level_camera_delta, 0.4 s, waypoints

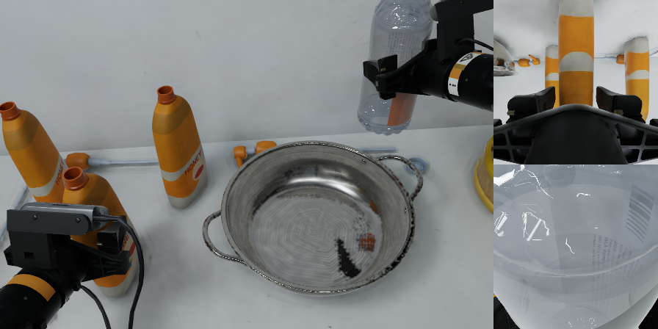R 190 327 515, -33 36 87, 93 1 35, 73. L -225 425 323, 11 36 92, -99 0 12, 60. Camera 548, -5 71 70, 100 7 0

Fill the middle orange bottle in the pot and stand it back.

R500501501500500499459 L502496504502501500501
